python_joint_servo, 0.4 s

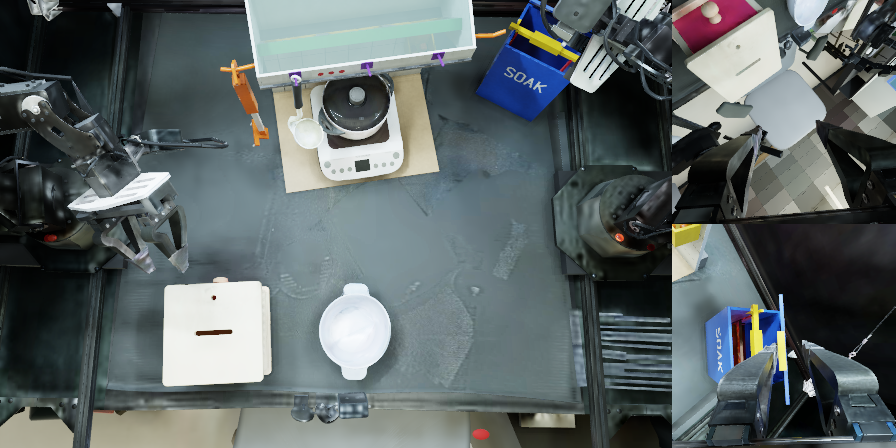R joints -45 -42 46 -30 44 -10, 254 -319 252, 73 23 -65, 68 -41 61, 23. L joints 12 -37 42 -49 71 -54, -110 225 270, -65 -41 -64, -2 -83 56, 54. Camera -177 14 870, 20 0 -98, 2 -100 0
right.servo_j([-0.787, -0.735, 0.806, -0.532, 0.768, -0.174])
right.gripper.move(0.023)
left.servo_j([0.213, -0.646, 0.725, -0.859, 1.240, -0.945])
left.gripper.move(0.054)

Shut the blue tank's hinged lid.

right.servo_j([-0.378, -0.685, 0.977, -1.173, 0.982, 0.401])
right.gripper.move(0.021)
left.gripper.move(0.055)
